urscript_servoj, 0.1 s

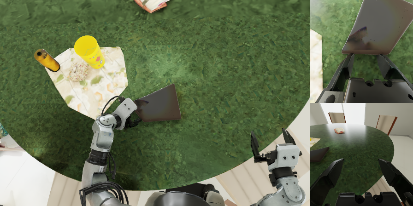R joints -27 -8 -32 -50 -24 72 67, 308 -204 160, 93 27 -26, 27 -96 -2, 82. L joints -33 53 -3 6 -11 49 -55, 330 233 16, 49 -40 -78, -63 -78 1, 52. Camera 145 24 866, 27 16 -95, 19 -97 -11
servoj([-0.4722, -0.1318, -0.5547, -0.8681, -0.4225, 1.2558, 1.1673]) # right
rq_move(0) # right
servoj([-0.5841, 0.9260, -0.0553, 0.1130, -0.1936, 0.8595, -0.9560]) # left
rq_move(94) # left

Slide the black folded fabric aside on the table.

servoj([-0.6601, 0.8889, -0.1182, 0.1531, -0.1726, 0.8586, -0.9552]) # left
rq_move(98) # left
